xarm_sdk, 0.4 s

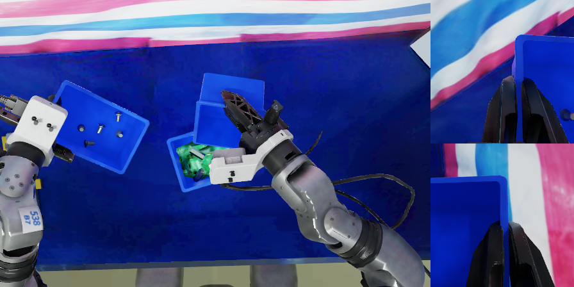R 339 -21 211, 70 62 -35, 51 -9 86, 3. L 337 239 156, 72 -14 -68, -44 -85 -30, 3. Camera 299 -3 877, -3 0 -100, 0 -100 0
right.set_servo_cartesian([339.3, -20.7, 210.7, 112.2, -22.1, 122.7])
right.set_gripper_position(31)
left.set_servo_cartesian([337.3, 238.9, 156.1, -156.1, -42.4, -43.9])
left.set_gripper_position(30)

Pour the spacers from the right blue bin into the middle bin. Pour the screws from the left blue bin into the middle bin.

right.set_servo_cartesian([362.5, -81.9, 202.4, 126.1, -32.1, 103.9])
right.set_gripper_position(0)
left.set_servo_cartesian([353.2, 176.2, 181.6, -138.5, -37.5, -68.8])
left.set_gripper_position(0)
